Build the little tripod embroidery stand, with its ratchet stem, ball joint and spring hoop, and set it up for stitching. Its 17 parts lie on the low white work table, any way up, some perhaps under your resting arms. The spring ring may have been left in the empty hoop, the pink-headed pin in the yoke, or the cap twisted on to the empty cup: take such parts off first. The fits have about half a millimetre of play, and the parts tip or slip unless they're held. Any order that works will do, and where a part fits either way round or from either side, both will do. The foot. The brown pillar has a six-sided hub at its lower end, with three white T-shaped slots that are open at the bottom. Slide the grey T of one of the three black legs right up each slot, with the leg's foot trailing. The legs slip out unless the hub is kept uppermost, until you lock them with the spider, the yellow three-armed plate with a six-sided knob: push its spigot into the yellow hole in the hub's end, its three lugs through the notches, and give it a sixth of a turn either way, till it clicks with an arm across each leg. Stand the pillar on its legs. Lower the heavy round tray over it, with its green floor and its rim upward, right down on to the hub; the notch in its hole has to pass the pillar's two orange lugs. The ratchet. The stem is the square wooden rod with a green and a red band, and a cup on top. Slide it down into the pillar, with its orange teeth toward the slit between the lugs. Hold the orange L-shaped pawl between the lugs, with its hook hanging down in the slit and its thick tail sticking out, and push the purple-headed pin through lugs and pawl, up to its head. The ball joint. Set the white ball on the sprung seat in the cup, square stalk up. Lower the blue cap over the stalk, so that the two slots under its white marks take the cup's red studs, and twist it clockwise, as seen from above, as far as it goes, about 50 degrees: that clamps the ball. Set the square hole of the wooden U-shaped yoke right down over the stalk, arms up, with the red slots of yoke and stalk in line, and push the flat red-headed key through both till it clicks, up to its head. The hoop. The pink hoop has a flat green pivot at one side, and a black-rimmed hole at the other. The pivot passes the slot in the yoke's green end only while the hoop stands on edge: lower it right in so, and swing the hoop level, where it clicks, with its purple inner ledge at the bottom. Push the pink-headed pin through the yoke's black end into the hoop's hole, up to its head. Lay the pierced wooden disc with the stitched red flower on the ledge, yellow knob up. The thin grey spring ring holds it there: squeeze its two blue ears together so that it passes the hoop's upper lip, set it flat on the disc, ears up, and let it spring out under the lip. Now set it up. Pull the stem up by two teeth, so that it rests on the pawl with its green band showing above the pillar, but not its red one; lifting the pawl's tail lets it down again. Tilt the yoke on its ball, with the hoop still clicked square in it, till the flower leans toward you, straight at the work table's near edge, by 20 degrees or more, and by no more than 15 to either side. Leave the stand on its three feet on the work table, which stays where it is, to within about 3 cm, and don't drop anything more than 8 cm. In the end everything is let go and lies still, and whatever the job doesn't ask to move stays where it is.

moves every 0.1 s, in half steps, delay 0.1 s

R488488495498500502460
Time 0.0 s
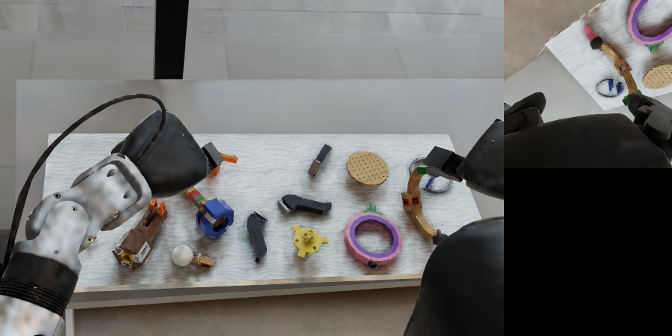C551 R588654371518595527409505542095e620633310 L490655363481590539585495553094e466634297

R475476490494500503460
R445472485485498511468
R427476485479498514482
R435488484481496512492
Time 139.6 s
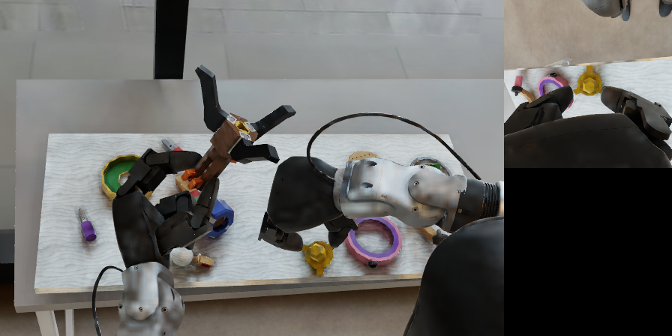C551 R539668358542591497409542505033e590626338 L503638356574451546444492583022e488661279

R498502496498498502505 L500506482486536477490
R498502496498500500505 L500508480486538477490
R498502496500500500505 L498510482486536477490
R500502498500500500505 L496514482486536477490
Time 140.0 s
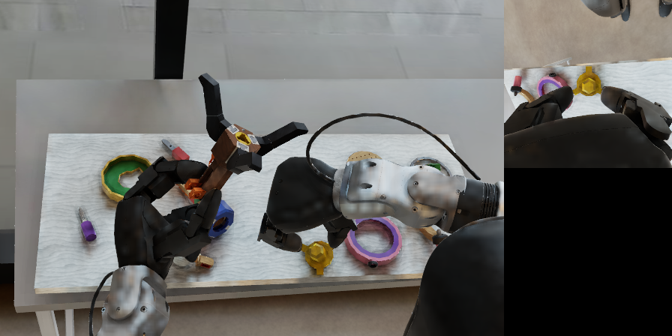C551 R539669357541591497409542505033e590626338 L504639353577444532464504593022e484659277

R500500498500500500505 L496514482486536477490
R502500500500500500505 L494514481484536476490
R500500500500500500505 L493514483484536476490
R500500500500500500505 L493512483486536477490
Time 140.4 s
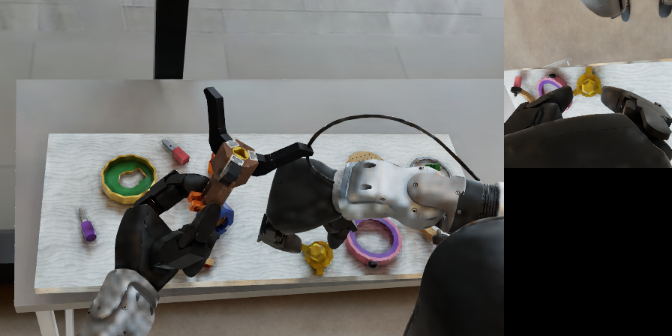C551 R539669357541591497409541505033e590626338 L505641349575437519487515598022e481657277

R500500500500500500505 L493512483486536477490
R500500500500500500505 L496512482486536477490
R500500500500500500505 L495508488490524483490
R500500500500500500505 L495506489492520483490
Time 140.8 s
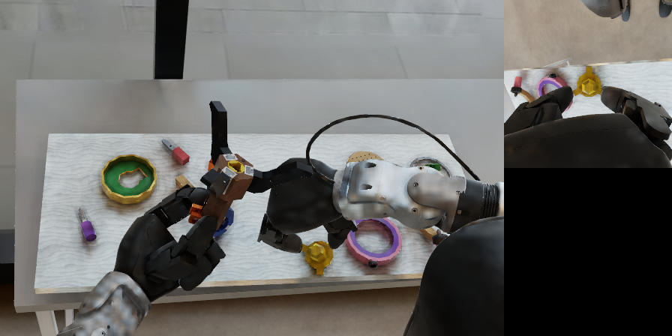C551 R539669357541591497409541505033e590626338 L506643347570429509509521597022e478655279

R500500500500500500505 L495506488490522483490
R500500500500500500505 L493508489489522485490
R500500500500500500505 L493508487490524483490
R500500500500500500505 L493506487490526481490
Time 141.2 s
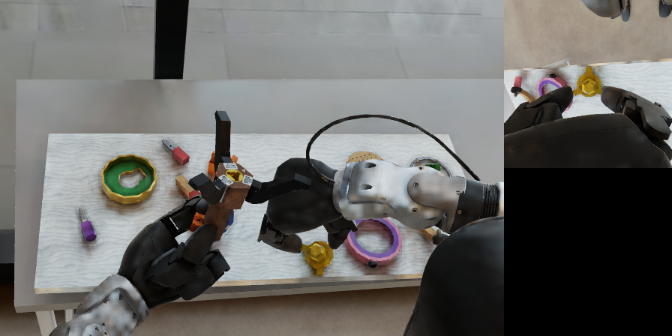C551 R539669357541591497409542505033e590626338 L506644345565424503524524594022e477654280

R500500500500500500505 L493506489490524483490
R500500500500500500505 L493502493493512489490
R500500500500500500505 L492500497495504493490
R500500500500500500505 L490498499
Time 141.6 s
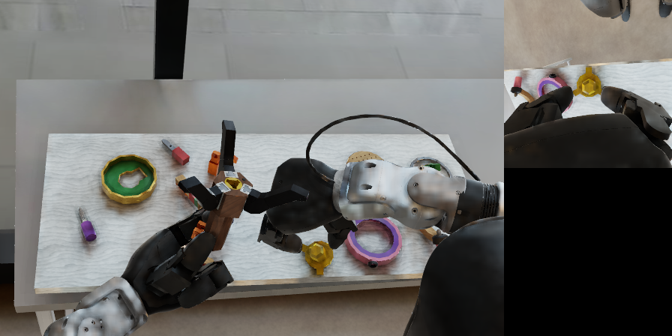C551 R539669357541591497409542505033e590626338 L507645343561421499535526590022e476654282

R500500500500500500505 L490498499
R500500500500500500505 L490496501
R500500500500500500505 L490496501
R500500500500500500505 L492498501
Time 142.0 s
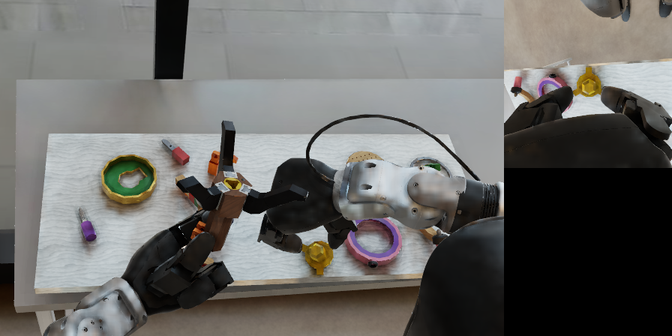C551 R539669357541591497409542505033e590626338 L506645343560420500536527590022e476653282

R500500500500500500505 L492498501
R500500500500500500505 L496498500
R500500500500500500505 L498500500
R500500500500500500505
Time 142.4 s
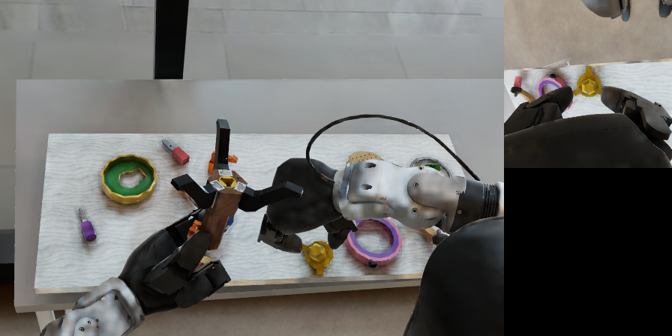C551 R539669357541591497409542505033e590626338 L505645343559420500535526590022e476653282

R500500500500500500505
R500500500500500500505
R506512499500500500505
R510524499500500500505
R512526501502500500505
R510522503502500500505
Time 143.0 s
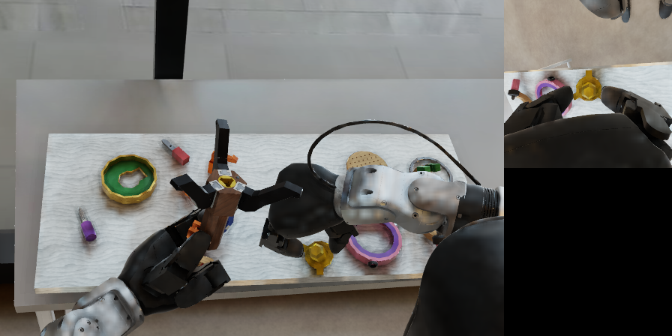C551 R540672357541591496409541505033e591628338 L505645343559420500535526590022e476653282

R508516503502500500505
R508512501502500500505
R506510501502500500505
R504508500500500500505
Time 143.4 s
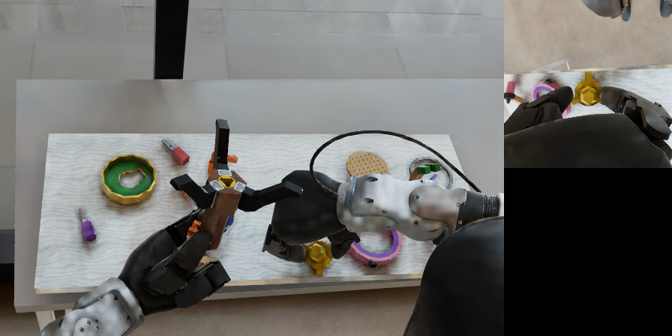C551 R541674357541591497409541505033e592629337 L505645343559420500535526590022e476653282

R502504500500500500505
R502502502500500500505
R500502500500500500466
R500502500500500500466
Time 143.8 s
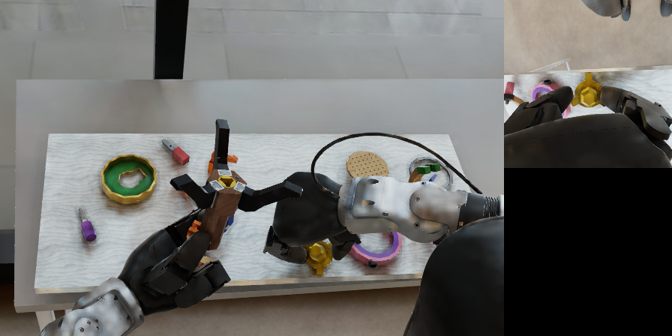C551 R542675357541591497409541505025e592629337 L505645343559420500535526590022e476653282

R500500500500500500478
R500500500500500500487
R500500500500500500487
R500502500500500500487
R500490500
R500480500
R500460498
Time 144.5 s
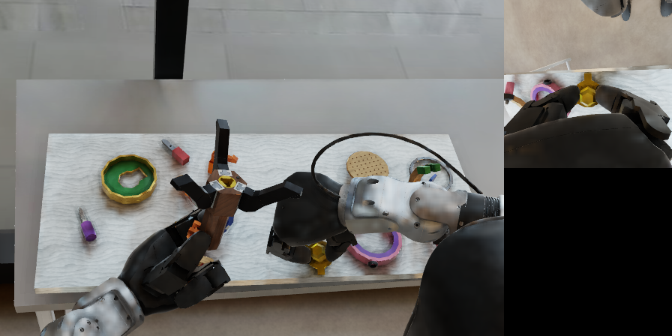C551 R542674357542591498409542505017e592628337 L505645343560420500535526590022e476653282

R498444500
R496458498
R496478496
R496492498
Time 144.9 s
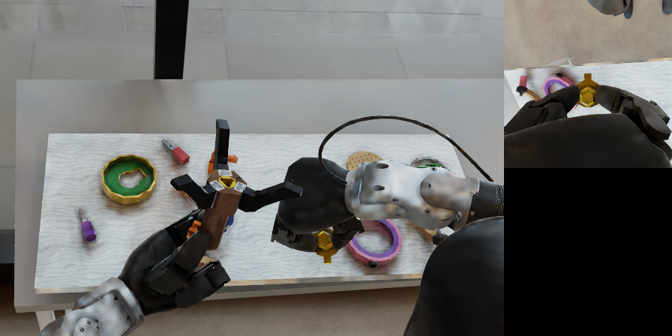C551 R542668357542591498409542505017e593625337 L505645343560420500535526590022e476653282

R496492500
R498492500
R498492500
R498494500
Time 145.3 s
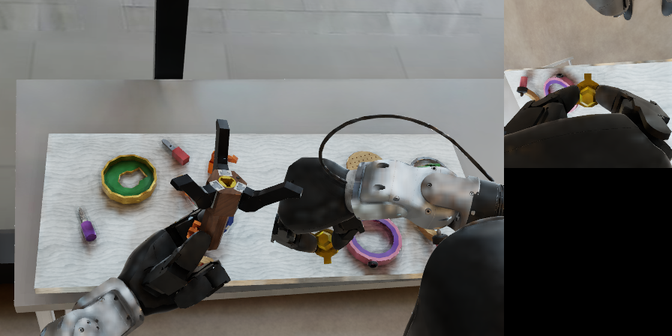C551 R542667357541591498409541505017e593625337 L506645343560420500535526590022e476653282

hold
hold
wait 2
R504482504500506500490
R509464507500510500490
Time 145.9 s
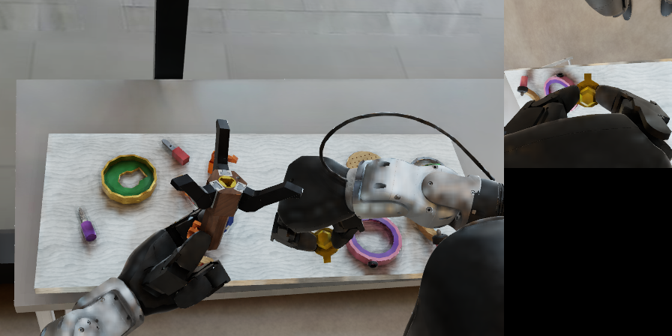C551 R542666357541591498409541505017e594624337 L506645343560420500535526590022e476653282

R529452513500522502490
R547450514498530502490
R543462510498526502490
R545468510498526502490 L508490505504498500490
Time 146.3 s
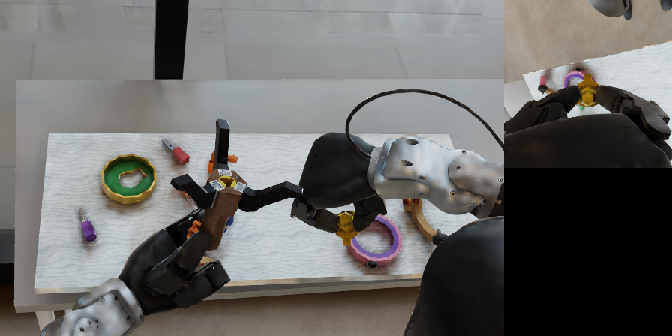C551 R549658360540591491411541519017e598620336 L506645343560420500535526590022e476653282

R557470513500528502490 L517480508506496503490
R555474515500528502490 L519478508506496505490
R555476513500528502490 L533484517510490505490
R563478516498530502490 L546490526516486505490
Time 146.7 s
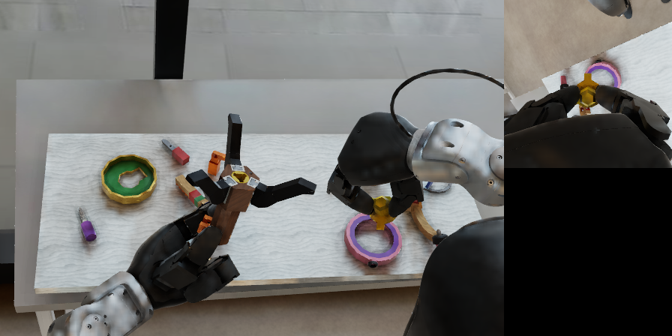C551 R559653362538591485415540533017e605617332 L509642345561421499532524591022e478655283

R563482516498528502490 L550496527517486510490
R547488510498522500490 L552506525515486511490
R535492509498516500490 L548510522515486511490
R531492509498514500490 L546510520513488509490
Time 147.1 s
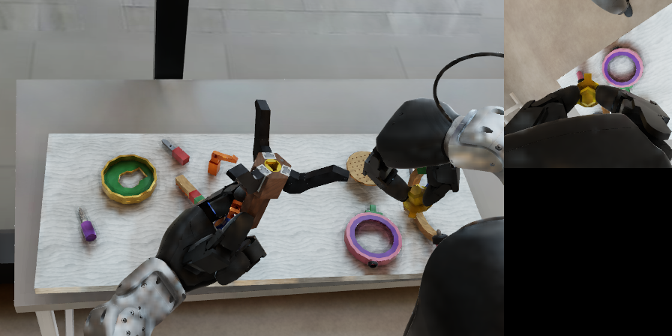C551 R568649365535591480421540545017e609615329 L518642350565424497524516596022e482659286

R527494509500512500490 L539510518511490509490
R520496506500510500490 L529510515507494507490
R512500503 L523508512505494507490
R506502501 L521506510506496505490
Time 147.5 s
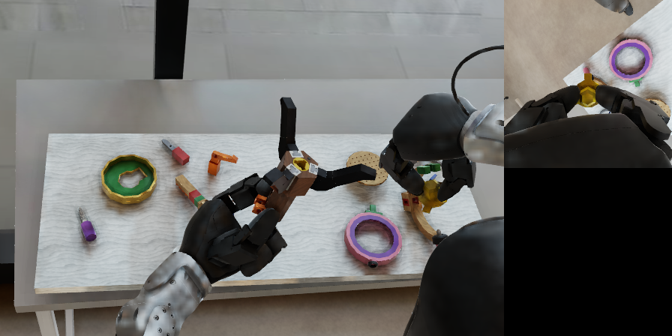C551 R571648366534592479423540549017e610614327 L523643352568427495519511598022e487661289

R504502502 L521504508506496505490
R504504502 L519506508506496505490
R504504500 L519506508504496504490
R504504500 L519504508504496502490
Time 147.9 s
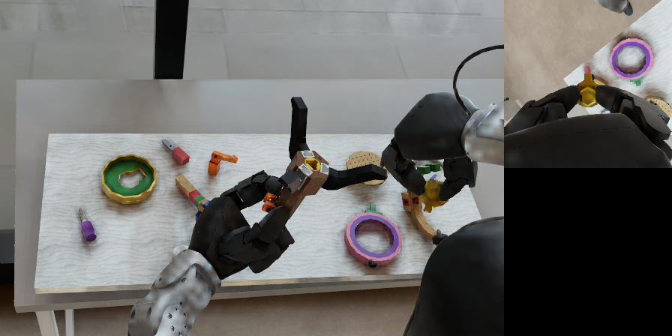C551 R571648366534592478423540550017e610614327 L526644354570429495516509598022e489662290

R504502500 L516502505
L512502503
L508500501
L506500501
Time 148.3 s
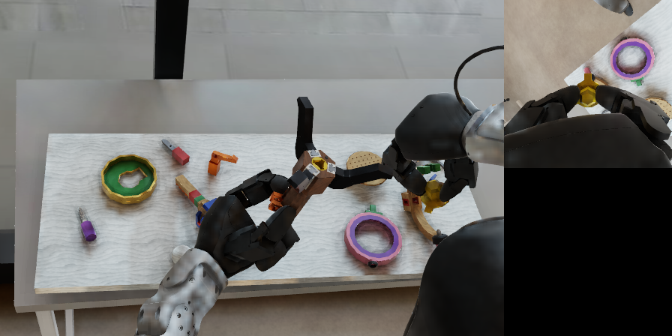C551 R572648366534591478423540550017e611614327 L527645354570429495515508599022e490663291

L506498501
L506498499
L504500498
hold
hold
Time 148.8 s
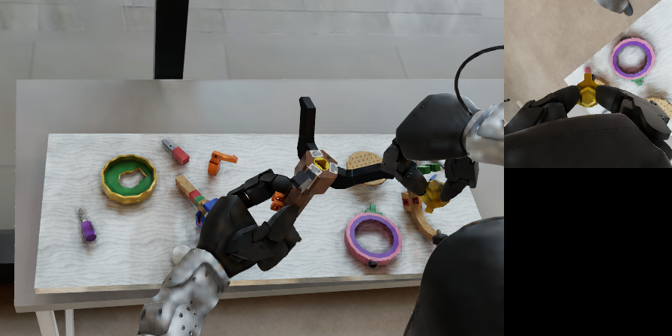C551 R572648366534591478424540550017e610614327 L528645355570429495515508599022e490663291

hold
R492482501500496502490
R486464503500494504490
R464436503499486510490
R447420503499478514490
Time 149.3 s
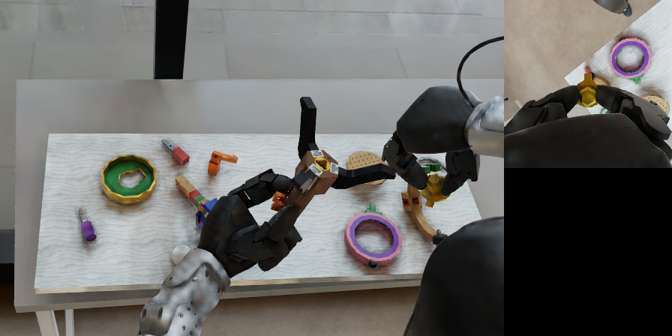C551 R570643366532592479421539548017e609612328 L528645354570429495515508599022e490663291

R434410498496470520490
R432410494494468524490
R437416488492466525490
R441422487492464525490
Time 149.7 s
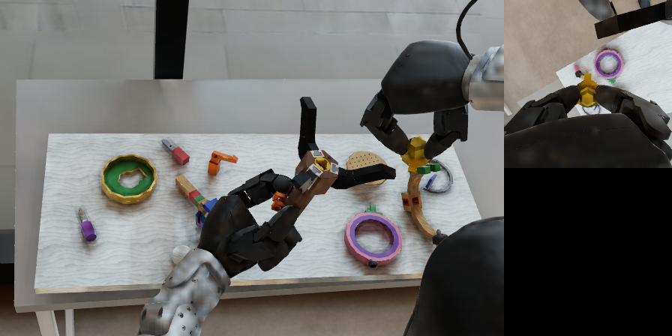C551 R558627366524595482409528531017e602608332 L528645354570429495515508599022e490663291

R448432481494462526490
R452440480494462526490
R458448476494464526490
R460454476493462528490
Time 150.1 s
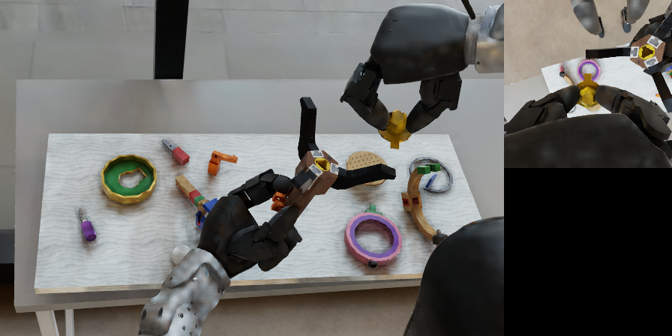C551 R549617363513598482402515510017e596605335 L528645354570429495515508599022e490663291

R464464475493462528490
R466470475493462528490
R468480473494462526490
R468488473494462526490
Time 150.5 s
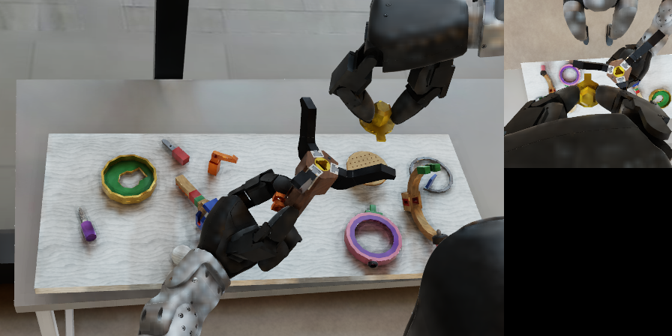C551 R543612359501598480401499488017e591606337 L528645354570429495515508599022e490663291

R468504475492464525490
R470512477492468523490
R476512482494474520490
R481512486499482514490
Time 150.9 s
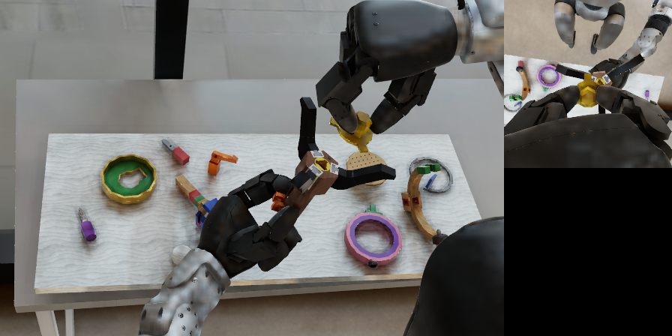C551 R538614356492596474406485471017e587610339 L528645354570429495515508599022e490663291

R487512491499490508490
R489514491500492504490
R489516491502494500490
R489516493500494500490
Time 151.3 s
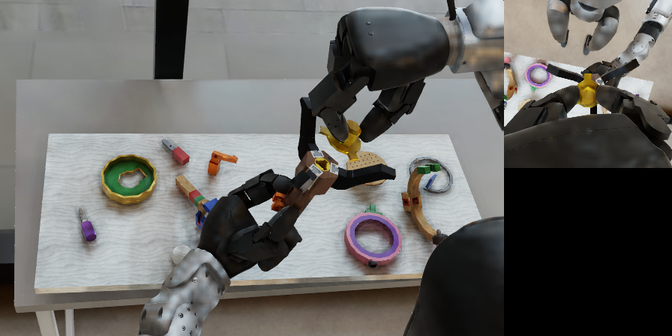C551 R537616355489596473408480468017e586612339 L528645354570429495515508599022e490663291

R489518493500494500490
R490516495500494500490
R494512495
R495506493
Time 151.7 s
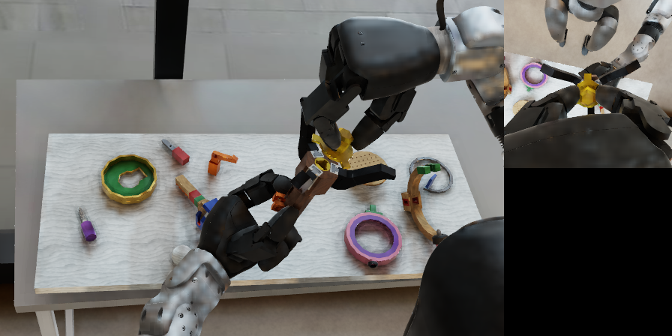C551 R535618355488595473408479466017e586614340 L528645354570429495515508599022e490663291

R496504496
R496502496
R498502496
R496502496
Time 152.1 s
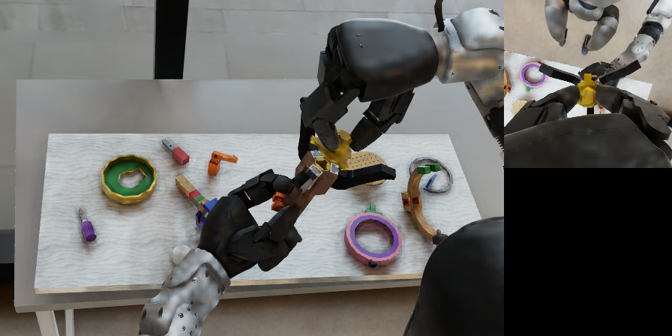C551 R535618355489595473408479466017e586614340 L528645354570429495515508599022e490663291

R496500496
R498498496
hold
hold
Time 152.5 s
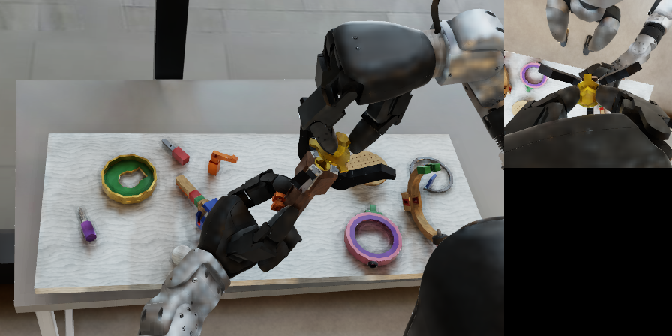C551 R535619354490596473409480465017e585614340 L528645354570429495515508599022e490663291

hold
hold
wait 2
R498506502
R496510502
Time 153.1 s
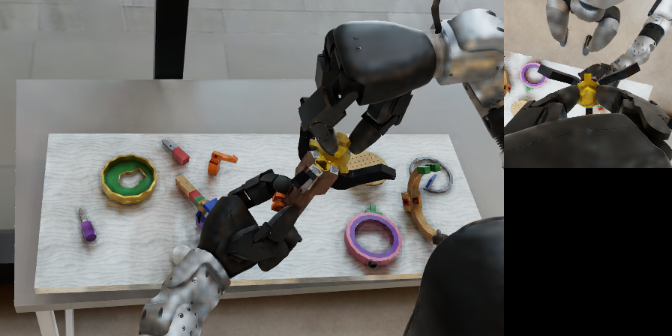C551 R535619354489596473409480465017e586614340 L528645354570429495515508599022e490663291

R496516502
R498522504
R498518502
R498510502
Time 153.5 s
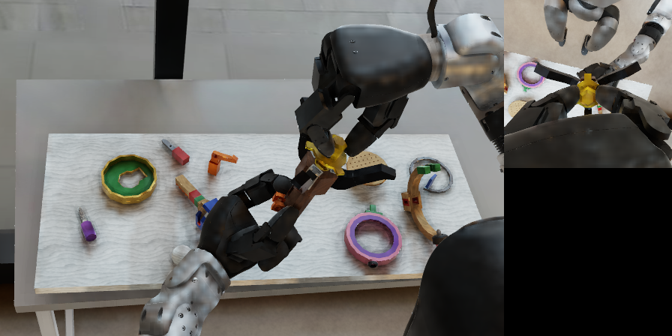C551 R534620354489596473409479465017e585615340 L528645354570429495515508599022e490663291

R500508502
R500508502
R500506502
R500506502
R502506502
